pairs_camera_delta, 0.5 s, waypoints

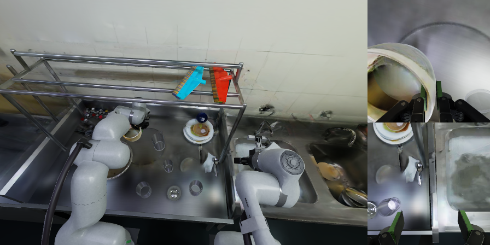R 316 197 769, 1 23 97, 100 5 -2, 88. L -351 64 1231, -19 61 77, 94 -10 31, 17. Camera 1096, 2 -67 -74

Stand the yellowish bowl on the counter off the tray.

R: grip=+1 | L: position x=+16 y=-12 z=+38 rotation rx=-0.2 ry=+0.6 rz=+1.7 grip=-17
